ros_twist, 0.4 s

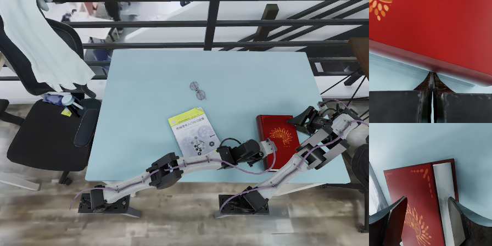R 363 -569 60, 61 49 -62, -17 -68 -71, 61. L 212 -397 24, 24 -87 -43, -96 -27 1, 0. Camera -97 -36 957, 46 0 -89, 1 -100 1

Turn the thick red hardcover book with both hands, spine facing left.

right_twist: {linear: {x: 0.003, y: 0.044, z: 0.128}, angular: {x: 0.01, y: 0.01, z: 0.02}}
right_gripper: {position: 0.060}
left_twist: {linear: {x: -0.054, y: 0.082, z: 0.033}, angular: {x: 0.07, y: 0.05, z: -0.06}}
left_gripper: {position: 0.000}
